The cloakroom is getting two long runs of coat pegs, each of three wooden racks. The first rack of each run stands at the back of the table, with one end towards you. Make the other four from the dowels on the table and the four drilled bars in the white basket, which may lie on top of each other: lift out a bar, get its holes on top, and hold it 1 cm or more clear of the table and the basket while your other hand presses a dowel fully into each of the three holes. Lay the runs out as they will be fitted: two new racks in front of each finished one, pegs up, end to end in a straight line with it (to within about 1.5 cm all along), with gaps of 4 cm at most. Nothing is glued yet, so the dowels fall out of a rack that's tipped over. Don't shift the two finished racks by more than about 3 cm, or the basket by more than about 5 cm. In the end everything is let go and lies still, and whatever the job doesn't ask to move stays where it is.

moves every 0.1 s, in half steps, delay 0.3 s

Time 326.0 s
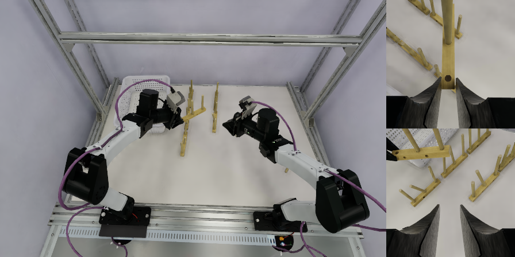C556 R536679381438530573579523557026 L487680390574547548555499416017

R595534468448536494500
R593524470452536494500
R593522468452536494500
R590524464452536492500
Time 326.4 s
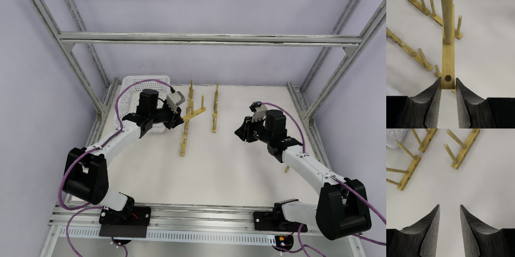C556 R550689377452551571588532536026 L487680390574546548555499416017

R590528462450536492500
R590534462448534492500
R592542460446534492500
R592544458446534492500
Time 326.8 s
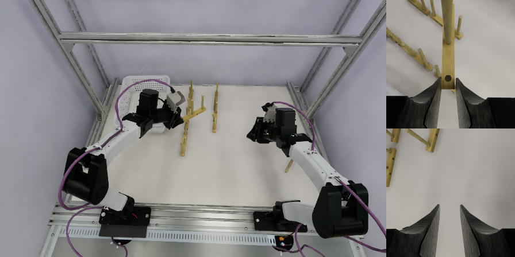C556 R563692374466566567593535514026 L487680390574546548555499416017

R590542456446534492500
R588538456448534492500
R588536456448532492500
R588536454448532492500
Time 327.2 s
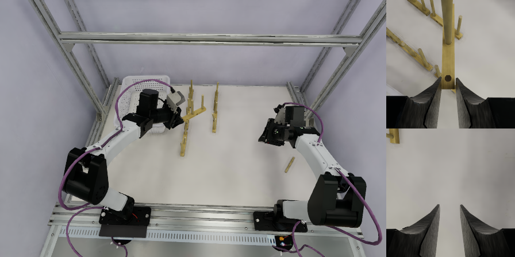C556 R577698371478581555594533489026 L487680390574546548555499416017

R588536452448532492500
R588536452448532490500
R584532450448530490500
R562520459460522494500
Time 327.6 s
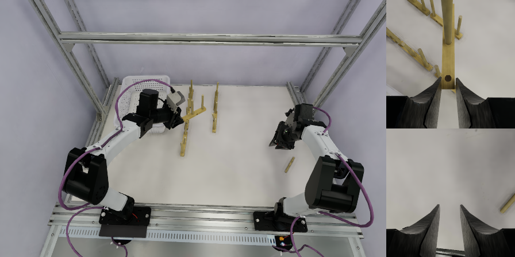C556 R588704368487590540591527470026 L487680390574546548555499416017

R554514459462520494500
R546510462466518496500
R544508464466518496500
R538506466470516497500
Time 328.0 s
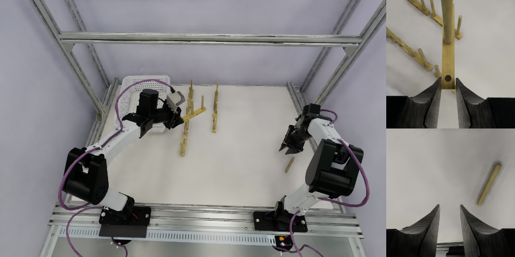C556 R601711364494597522586516452026 L487680390574546548555499416017

R530504467472514497500
R525500469476512497500
R523498471478512497500
R521498471478512499500
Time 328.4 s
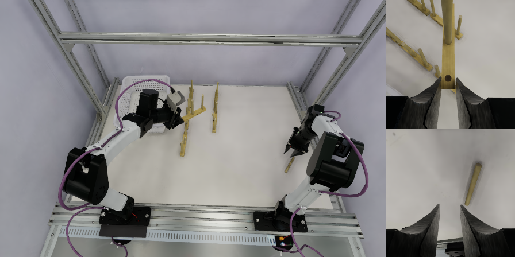C556 R606714362496599513583510446026 L487680390574546548555499416017

R521496471478512499500
R521496473478512499500
R519496473478510499500
R513494473480508499500
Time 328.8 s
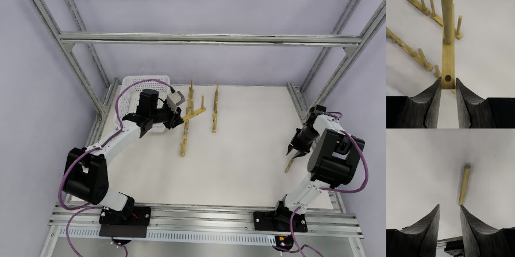C556 R610715362498600509582507442026 L487680390574546548555499416017

R509492474484506499500
R503490476486506501500
R503488476486506501500
R503488476486506501500
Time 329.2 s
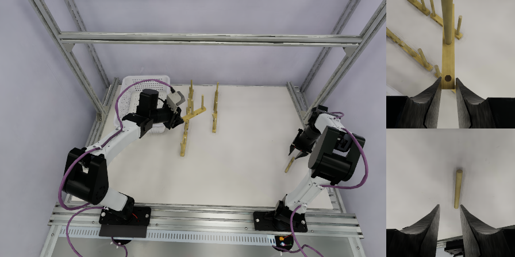C556 R612716361499600505580504441026 L487680390574546548555499416017

R503488476486506501500
R501490480488504501500
R497494482490502500500
R495498484492500502500
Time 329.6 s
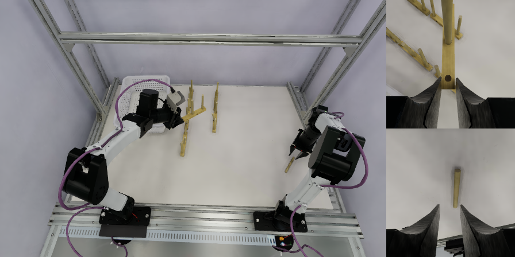C556 R612716361499600504580503440026 L487680390574546548555499416017

R496500490
R498500496
hold
hold
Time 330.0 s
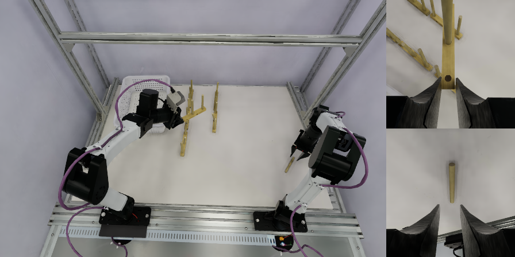C556 R612715359499600500579500438026 L487680390574546548555499416017

R502500504
R500500504
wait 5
R502514504
R502530502
R504544502
R502552496
R500552490
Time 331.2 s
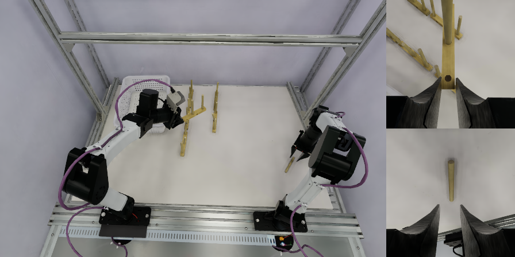C556 R612715359499600499579500438026 L487680390574546548555499416017

R497544488
R498536490
R498534490
R495534486496496502500
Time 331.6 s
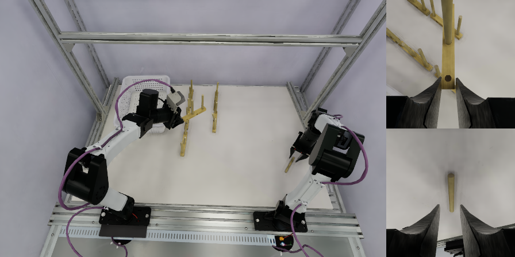C556 R613721360499600500578500438026 L487680390574546548555499416017

R495534484496496502500
R495534484494496502500
R495528484496496502500
R495522484496496502500
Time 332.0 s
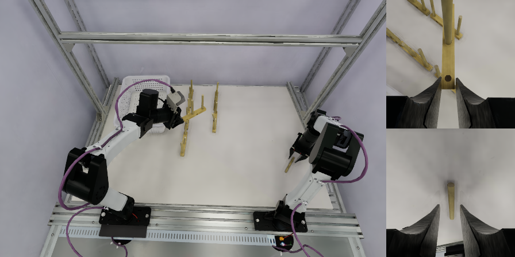C556 R614723360500600501578501438026 L487680390574546548555499416017

R493518482496496502500
R493514482494496502500
R491514482494496502500
R491514480494496502500
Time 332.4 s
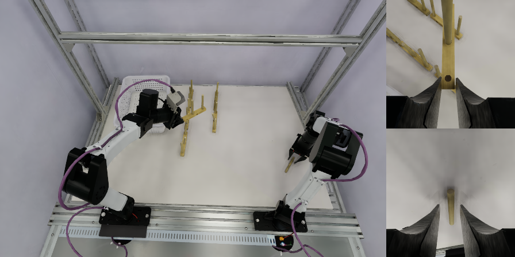C556 R614725361500600501578501438026 L487680390574546548555499416017

R491512482494496502500
R495508488
R498502496
hold
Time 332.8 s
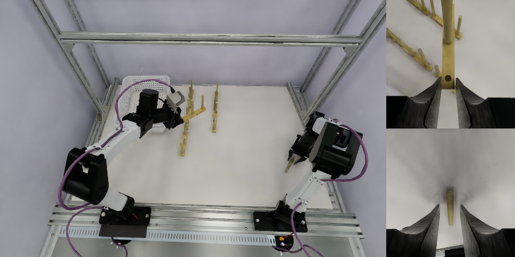C556 R613727359499600499579500439026 L487680390574546548555499416017

hold
hold
R500500500500500500474
R500500500500500500474
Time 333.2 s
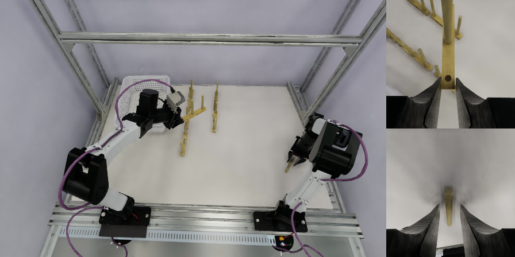C556 R613727358499600499580500439026 L487680390574546548555499416017

R500500500500500500484
R500500500500500500493
R500500500500500500493
R500500500500500500493
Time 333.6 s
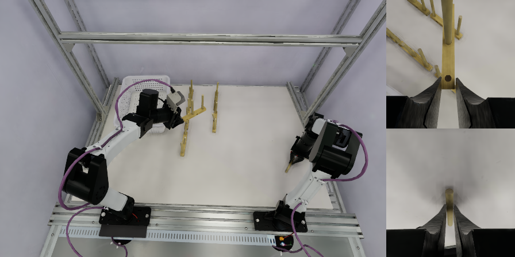C556 R613727358499600499580500439008 L487680390574546548555499416017

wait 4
R500484500
R500470500
R496434502504498502493
R494400506510496502493
R479378517524488505493
R463368524540482508493
R447382520547476516493
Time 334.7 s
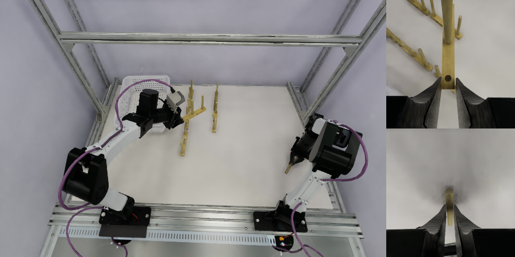C556 R613726357498600496580500440008 L487680390574546548555499416017

R433398519547470520493
R425414515545468522493
R419422514545466524493
R419422514547466524493
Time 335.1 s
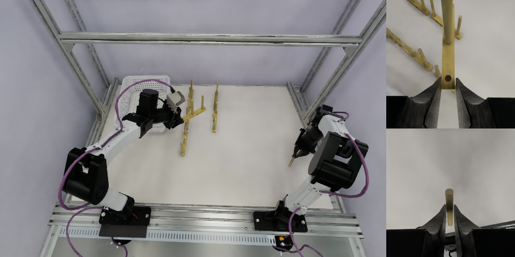C556 R610707360496599516584512447008 L487680390574546548555499416017

R421418518549466524493
R421414520551464524493
R421414522553464524493
R421414522553464524493
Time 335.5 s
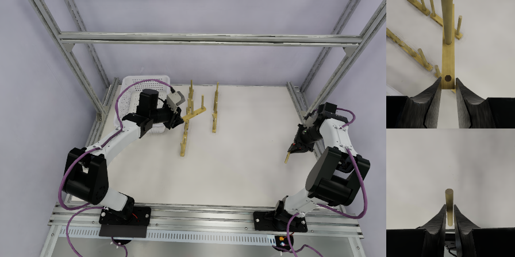C556 R600698360484593532588528463008 L487680390574546548555499416017

R421414522555464523493
R419410526557462523493
R417410526557462523493
R409410526557462523493
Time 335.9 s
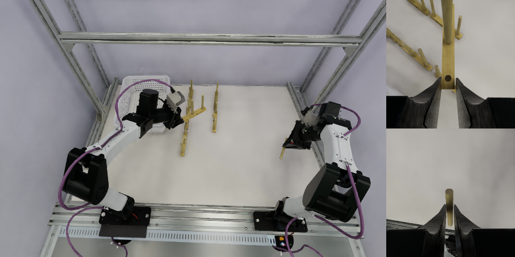C556 R591688362471583547589542482008 L487680390574546548555499416017

R403410526559462523493
R397414525557464523493
R395418527553468522493
R407426526547474522493
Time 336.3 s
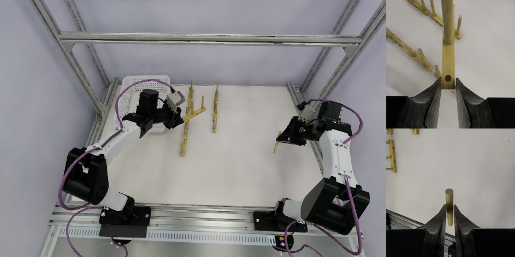C556 R581679364456569558586551505008 L487680390574546548555499416017

R405432526541478520493
R405436526539482520493
R397436527539482520493
R423442522533488517493
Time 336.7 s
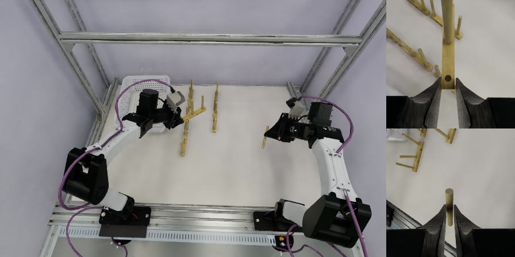C556 R568673366444554563581553527008 L487680390574546548555499416017

R429442525533490515493
R427442529535492514493
R411442528537488514493
R429446521533492513493
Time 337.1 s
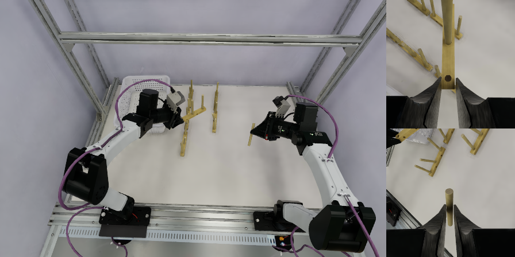C556 R555669367435544562574554539008 L487680390574546548555499416017

R431442525533494515493
R429442529533494517493
R411442526535490516493
R429450523529492515493
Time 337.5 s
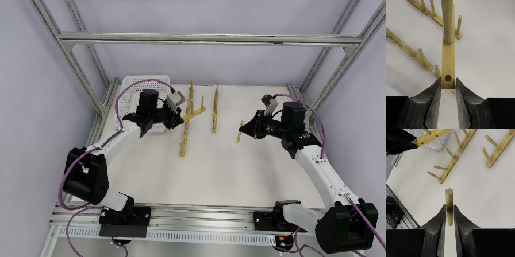C556 R543667369430536562570552549008 L487680390574546548555499416017

R429450525531494515493
R427446527533494517493
R409444526535490518493
R427448519529490517493
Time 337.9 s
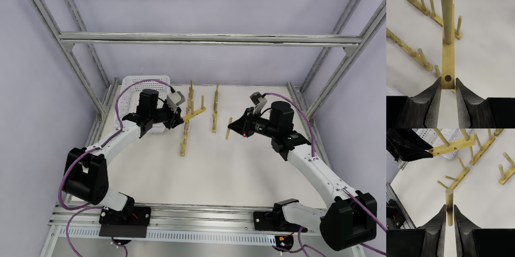C556 R532665371425528560565549558008 L487680390574546548555499416017

R429444521531492519493
R427436523533492521493
R407432522537488522493
R427436517531490519493
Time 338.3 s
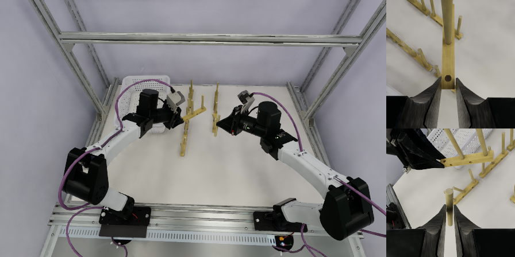C556 R521664373421520558560545566008 L487680390574546548555499416017

R431430531531488523493
R432418547535486528493
R434414547535486528493
R436426545531482529493
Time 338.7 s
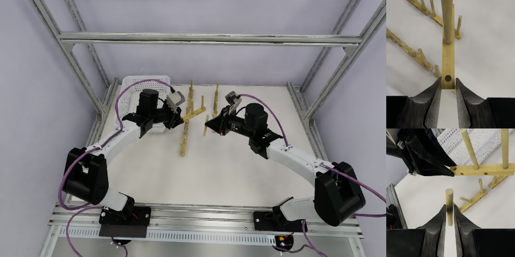C556 R510666375417516553554543572008 L487680390574546548555499416017

R446426535529478529493
R450420534531478531493
R461422526527482527493
R469428517525488523493
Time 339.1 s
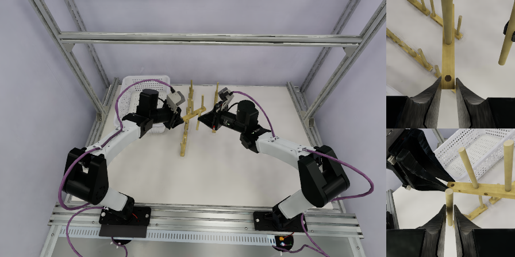C556 R503667383415508552550541576008 L487680390574546548555499416017

R475428515523492521493
R475428515521494519493
R477438517517496517493
R479442515515496515493
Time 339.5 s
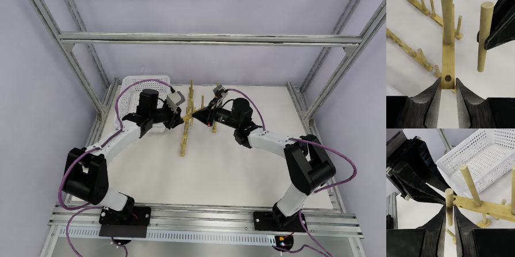C556 R498666387412500547543539581008 L487680390574546548555499416017

R482442509515496515493
R480444509515502513493
R478446507513506513493
R478446507513506511493
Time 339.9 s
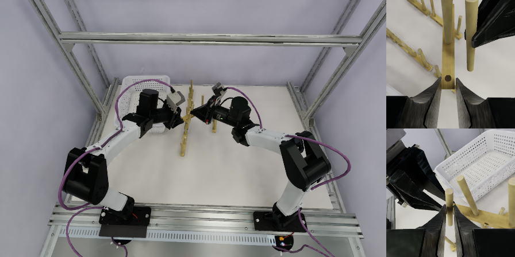C556 R496666390412498547542539582008 L487680390574546548555499416017

R480446505513504511493
R486446507513502511493
R488446507513502511493
R488446507513500511493
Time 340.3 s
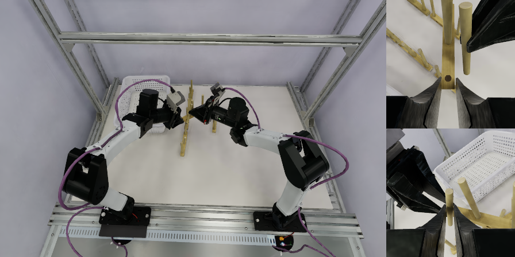C556 R495666390413498548544539581008 L487680390574546548555499416017

R488446505513500511493
R490450502513498511493
R494466500508498508493
R498484498504498504493
